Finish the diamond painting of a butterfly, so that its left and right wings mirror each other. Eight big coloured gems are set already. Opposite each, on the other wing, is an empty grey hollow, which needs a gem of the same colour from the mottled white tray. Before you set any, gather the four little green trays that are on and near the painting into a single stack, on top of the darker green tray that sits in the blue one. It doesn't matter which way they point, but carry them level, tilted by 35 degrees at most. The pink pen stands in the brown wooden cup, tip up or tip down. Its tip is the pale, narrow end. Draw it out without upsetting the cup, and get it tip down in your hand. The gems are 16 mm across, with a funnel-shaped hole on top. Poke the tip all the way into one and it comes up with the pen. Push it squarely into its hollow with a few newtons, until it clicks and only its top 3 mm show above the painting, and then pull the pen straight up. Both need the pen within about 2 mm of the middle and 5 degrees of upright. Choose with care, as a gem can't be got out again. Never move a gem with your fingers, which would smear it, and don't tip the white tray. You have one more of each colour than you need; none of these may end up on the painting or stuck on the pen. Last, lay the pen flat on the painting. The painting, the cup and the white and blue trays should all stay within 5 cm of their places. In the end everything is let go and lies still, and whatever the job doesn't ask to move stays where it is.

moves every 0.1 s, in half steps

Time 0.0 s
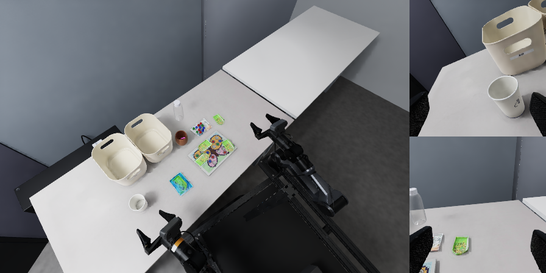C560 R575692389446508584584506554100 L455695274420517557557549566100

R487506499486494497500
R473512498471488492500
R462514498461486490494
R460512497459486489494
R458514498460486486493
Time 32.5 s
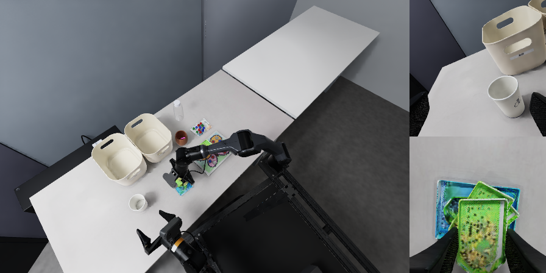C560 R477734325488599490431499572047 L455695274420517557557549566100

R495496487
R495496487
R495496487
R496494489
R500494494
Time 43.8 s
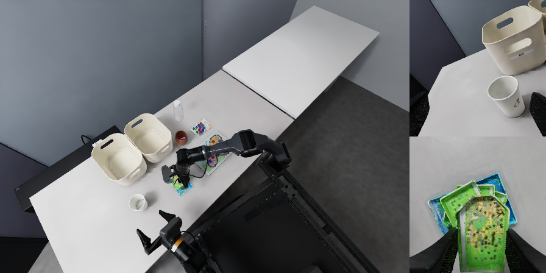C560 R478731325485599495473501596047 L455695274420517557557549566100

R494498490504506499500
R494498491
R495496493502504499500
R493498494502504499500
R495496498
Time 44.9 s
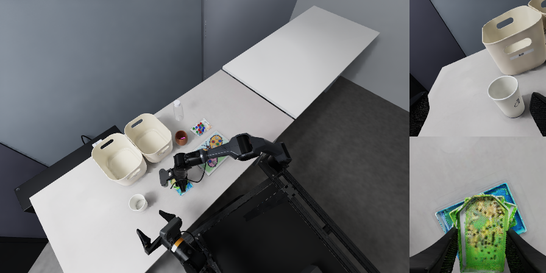C560 R476732322486599496476501597047 L455695274420517557557549566100

R500494504
R499494503
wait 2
R500504500
R498510501
R500516500
R501522502
R500522500
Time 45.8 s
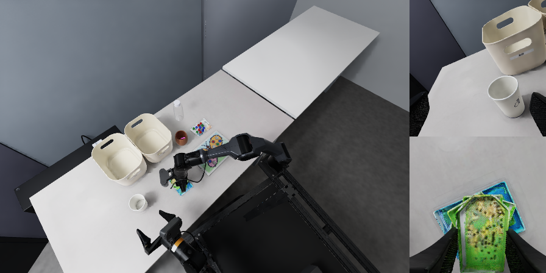C560 R476732322486599496476500597047 L455695274420517557557549566100

R500518500
R500516500500502500514
R500514500500500500514
R500514500500500500508
R500512500
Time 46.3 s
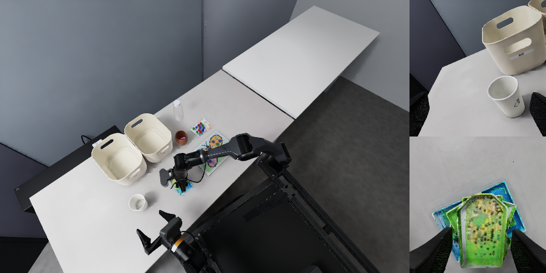C560 R476733322486599496476500597060 L455695274420517557557549566100

R500510500
R500508500
R500478500
R502446499499500503500
R500430528506514510500
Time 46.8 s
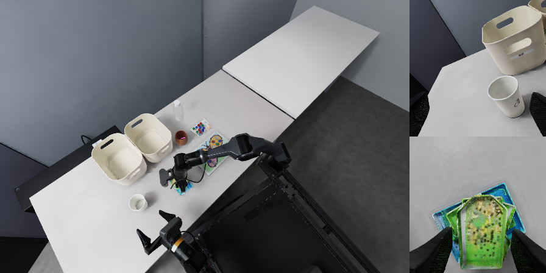C560 R476732322485599497477500597060 L455695274420517557557549566100

R499422556511528517500
R496422581515538522495
R494430593514542524495
R498438596515544526490
R500442595513542527492
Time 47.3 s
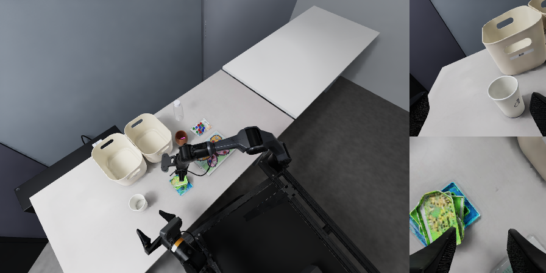C560 R476720337473596512501487599050 L455695274420517557557549566100

R500456569510530520500
R502458568508530520495
R505458576512532523495
R504464563508528520500
R505466571509530522495
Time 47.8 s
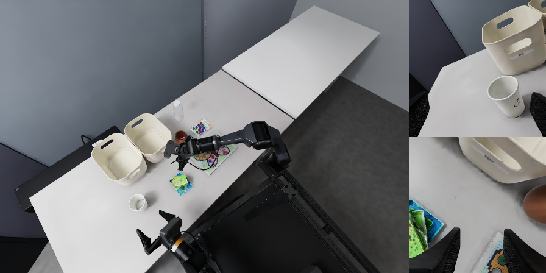C560 R477715350466590526523481596042 L455695274420517557557549566100

R511468580510532524500
R509472565508526520500
R510478567509526522495
R510484567509526522500
R512488568509526522500
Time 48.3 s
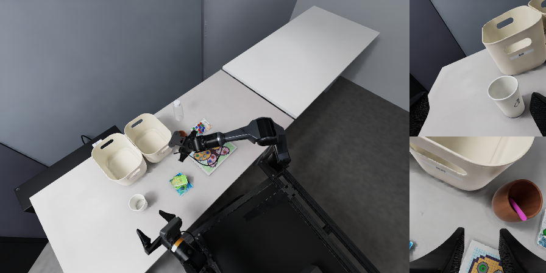C560 R479714362461583539542479588035 L455695274420517557557549566100

R507486549505518517500
R508490540503514514500
R507494534503512512500
R509496533503512512500
R508496531502510510500
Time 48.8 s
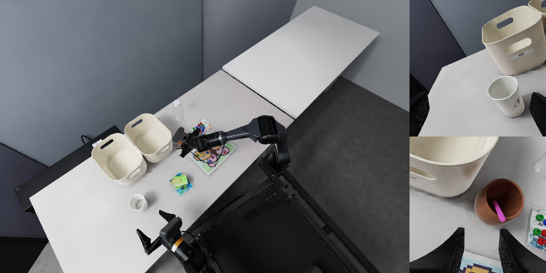C560 R481716369459580544550479584035 L455695274420517557557549566100

R507492527502508510500
R506492526504508509500
R506492526503508507500
R506492526503508507500
R505490524501508508500
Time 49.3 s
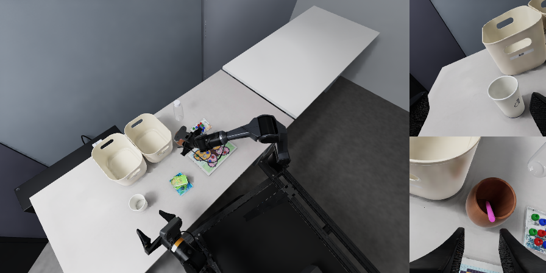C560 R482718372458578547554480582035 L455695274420517557557549566100

R504490520500506506500
R502486514500504506500
R501484513
R500484511
R502482510
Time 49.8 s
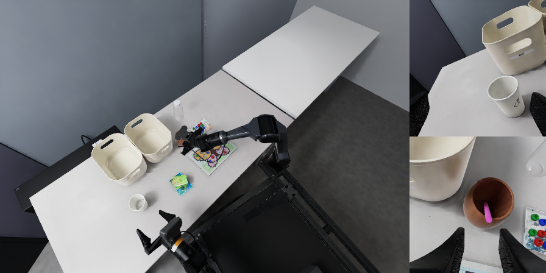C560 R482718373457577547555481581035 L455695274420517557557549566100

R502482510
R502486510
R500492506
R501498504
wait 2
R490518513502500499491
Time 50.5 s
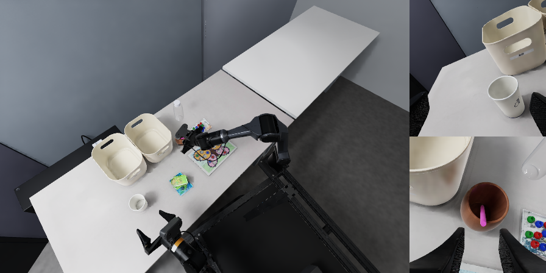C560 R482717375456576548556482581033 L455695274420517557557549566100

R480536525501500497491
R473546530499500498490
R468550528500500500494
R474532515
R481516506
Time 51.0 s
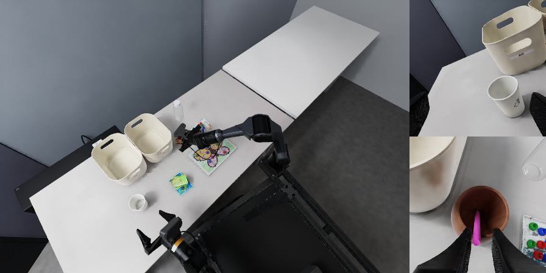C560 R479723380458576549557480580021 L455695274420517557557549566100

R487508499
R490506497
R491506499498498501479
R491506499498498501479
R493506499500498500493
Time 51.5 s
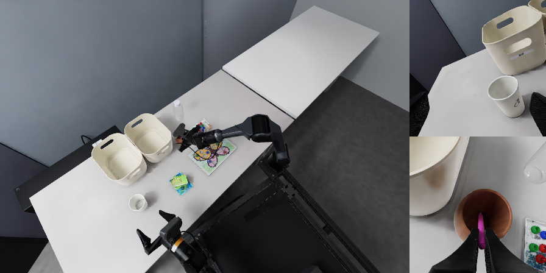C560 R478723380457576549557481580006 L455695274420517557557549566100

R497506499499500498495
R499506498499500498495
R501506497499500498495
R504506499
R504504499
R502504499
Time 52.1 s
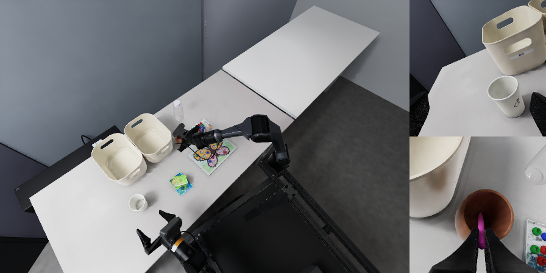C560 R478723380456576549557481580006 L455695274420517557557549566100

R502504499
R503480497
R505456496
R509422494
R509388494
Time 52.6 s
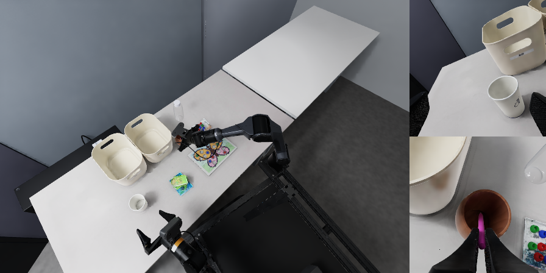C560 R478719379458577547556481581006 L455695274420517557557549566100

R508366493
R509362490
R538404493495498498495
R566446497485498491495
R577480521479496485495
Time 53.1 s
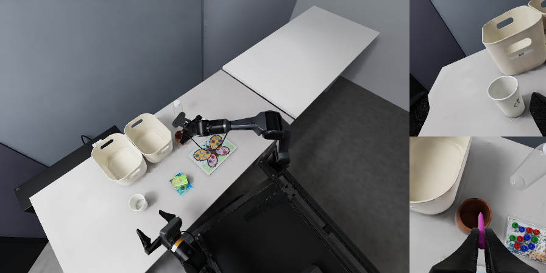C560 R483701378459580543555484582006 L455695274420517557557549566100

R580500543475498480495
R565504545479498480495
R557508550480498482495
R550510555478496483495
R545508557478496483495
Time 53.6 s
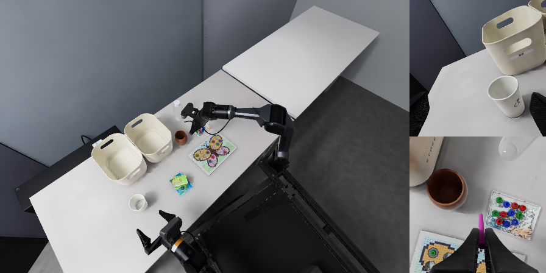C560 R496705389471591528553491584006 L455695274420517557557549566100

R540510562478496483495
R537514560480496482495
R535516555481496484495
R526510539485496489495
R520512529488496492495
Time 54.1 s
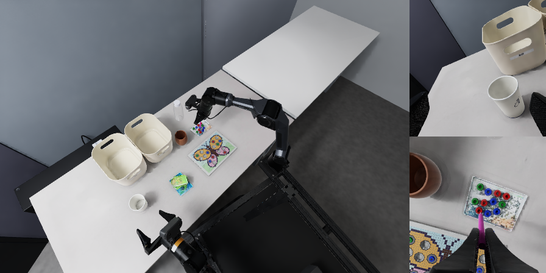C560 R502709401481597515551497586006 L455695274420517557557549566100

R513514523491498495495
R512514519493498494495
R510510515494498496495
R510506513
R506500509497500499495
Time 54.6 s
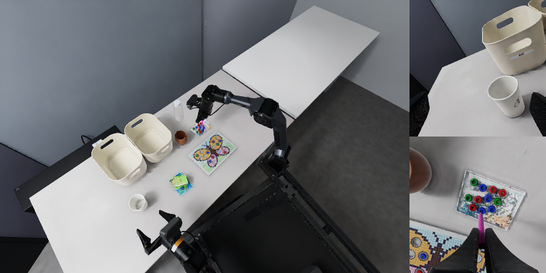C560 R504713404484598510549499587006 L455695274420517557557549566100

R504502505
R501504502
R501504502
R501504502
R501504502
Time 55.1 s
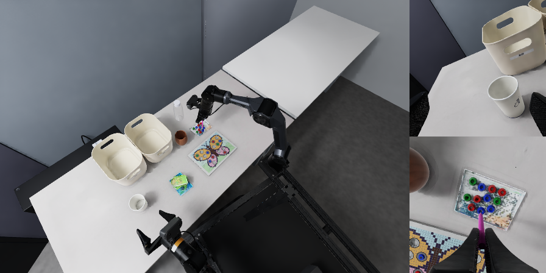C560 R505714405485598509550500587006 L455695274420517557557549566100

R501504502
R501504502
hold
hold
hold
hold
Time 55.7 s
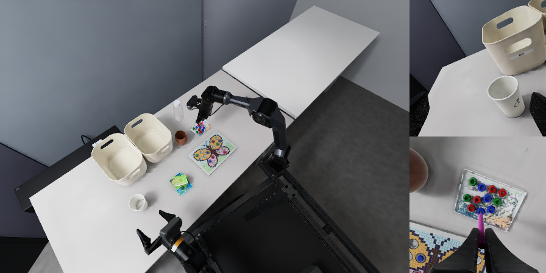C560 R505715405485598509550500587006 L455695274420517557557549566100

hold
hold
hold
hold
R501498497
hold
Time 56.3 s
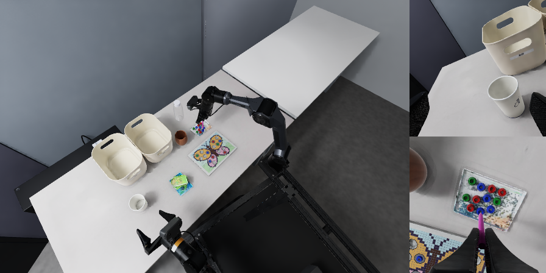C560 R505716405485598509550499587006 L455695274420517557557549566100

R501500497
R499500498
R499502498
R499502498
R501502497
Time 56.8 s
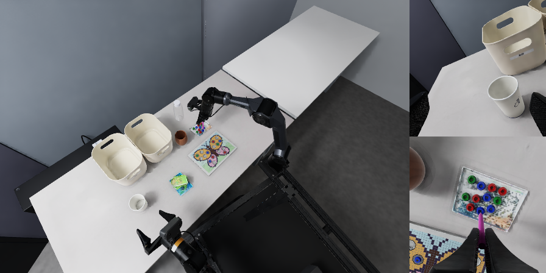C560 R505718405485599509550499587006 L455695274420517557557549566100

R501502497
R499502498
R499502498
R499502498
R501502497
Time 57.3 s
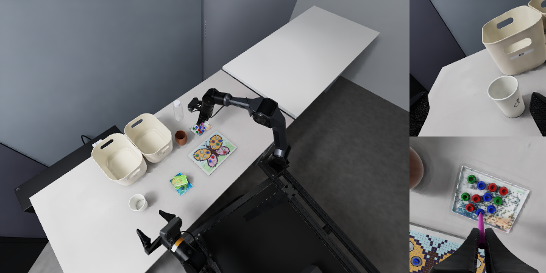C560 R506719404485598509550500587006 L455695274420517557557549566100

R501504497
R501504497
R501506497
R503508497
R503512497
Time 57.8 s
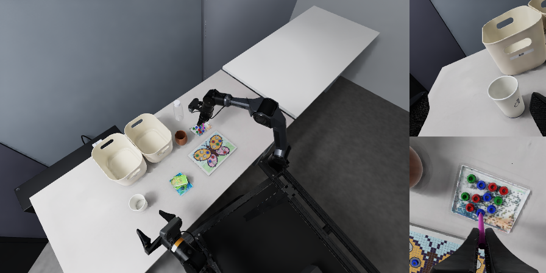C560 R506720404484598510550500587006 L455695274420517557557549566100

R503516497
R503516497
R501514497
R501514497
R501514497
R501514497
R501514497
R501514497
R501512497
R501512497
R501512497
R501512497
R501512497
R501512497
R501512497
R501512497
R501512497
R497494499
R494474502
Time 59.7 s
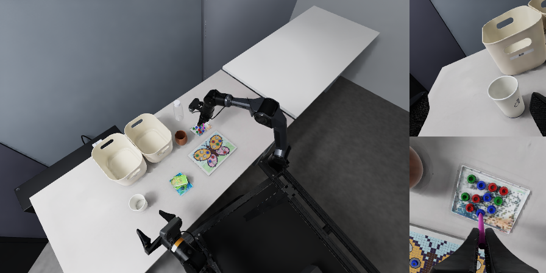C560 R506720404483598510550500587006 L455695274420517557557549566100

R496460501
R498448501
R518448480499496498495
R537454459500494500495
R552466442502490499495
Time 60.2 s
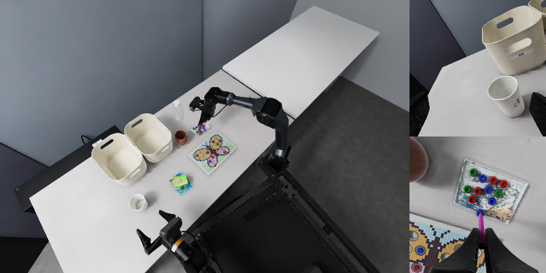C560 R510715401485599508549500587006 L455695274420517557557549566100

R557478434503488501495
R550482437501488504495
R548484437502488506495
R549484439502488506495
R547484440502488506495
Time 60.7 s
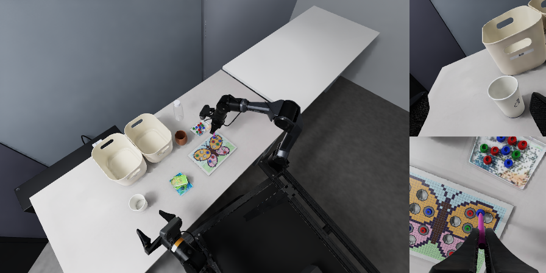C560 R522715388486599507542500591006 L455695274420517557557549566100

R546484438502488506495
R545486441502488506495
R541486447501490504495
R529486460501492504495
R521488468501494504495
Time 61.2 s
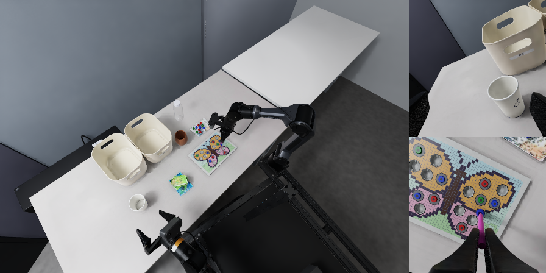C560 R532715378485599506536500593006 L455695274420517557557549566100

R517490472502496506495
R516492474502496506495
R513490478
R508490484
R504488488
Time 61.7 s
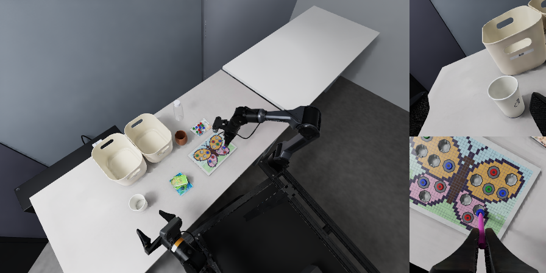C560 R536716373484599506533500594006 L455695274420517557557549566100

R500492494
R497496497
R495496498
R495496498
R495496498
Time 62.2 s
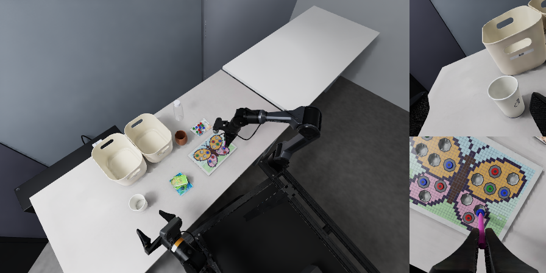C560 R536717373483598506533500594006 L455695274420517557557549566100

R497496497
R497496497
R496494500
R496494500
R496492500
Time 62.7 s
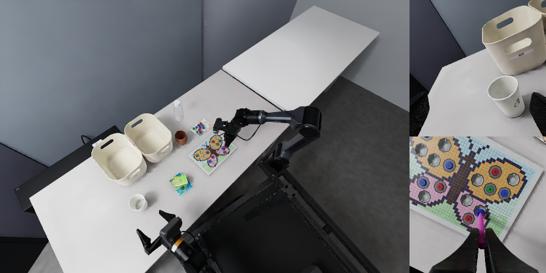C560 R536718373482598507533500594006 L455695274420517557557549566100

R497492499
R497492499
R497492499
R497492499
R497494499
R497494499
R497494499
R498494501
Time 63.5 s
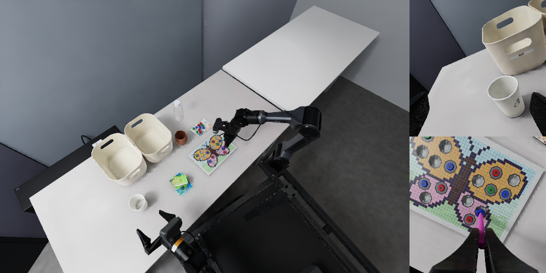C560 R535717373482598507534500594006 L455695274420517557557549566100

R500496500
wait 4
R501500502
R499500503
R499504503
R499504503
R499506503
R499508503
R501510502
R499512503
R499514503
R501518502
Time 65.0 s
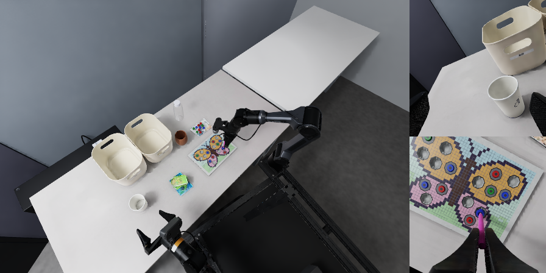C560 R535717373481598507534500594006 L455695274420517557557549566100

R501522502
R503526501
R506528500
R508532499
R508530499
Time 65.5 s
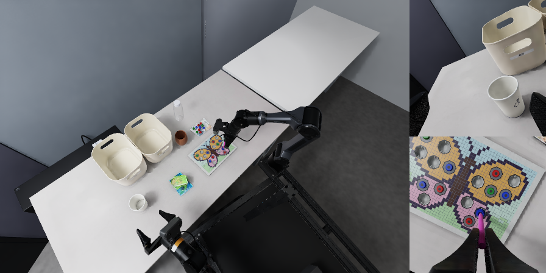C560 R535719373481598507534500594006 L455695274420517557557549566100

R506524500
R506520500
R506518498
R500500500
R494484502
R496470501
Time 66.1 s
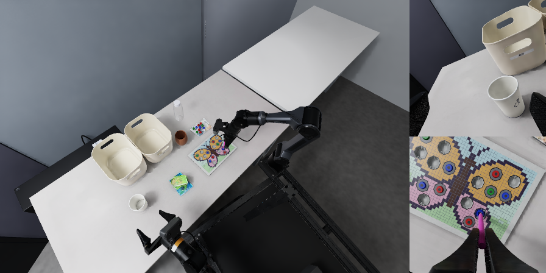C560 R535718373481598507534500594006 L455695274420517557557549566100

R496460501
R480464519
R463466537499504498495
R446478552500506500495
R441492558499508498495
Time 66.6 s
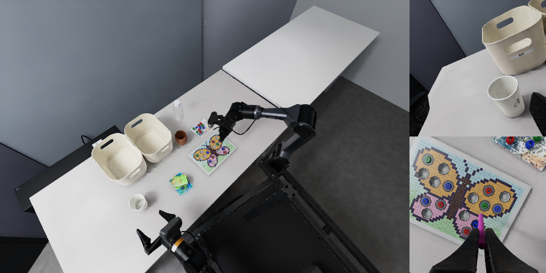C560 R528712378481598508536500593006 L455695274420517557557549566100

R444500555499506496495
R444502555499508496495
R441502558499508498495
R444502555499508498495
R443500557499508498495
